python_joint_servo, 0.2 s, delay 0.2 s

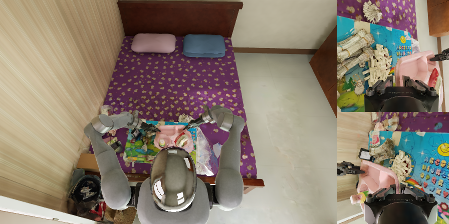R joints 23 78 -139 47 148 -41 -58, 559 -93 410, -10 73 -68, 12 -67 -74, 9. L joints -25 -60 124 -62 -145 34 39, 545 104 406, 3 -73 -69, -12 -68 72, 22. Camera -157 3 1712, 56 2 -83, 0 -100 -2
right.servo_j([0.399, 1.361, -2.419, 0.816, 2.588, -0.723, -1.005])
right.gripper.move(0.009)
left.servo_j([-0.430, -1.048, 2.159, -1.079, -2.526, 0.597, 0.686])
left.gripper.move(0.022)

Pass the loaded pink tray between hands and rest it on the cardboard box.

right.servo_j([0.399, 1.361, -2.420, 0.815, 2.589, -0.724, -1.005])
right.gripper.move(0.000)
left.servo_j([-0.416, -1.083, 2.197, -1.035, -2.539, 0.599, 0.740])
left.gripper.move(0.000)
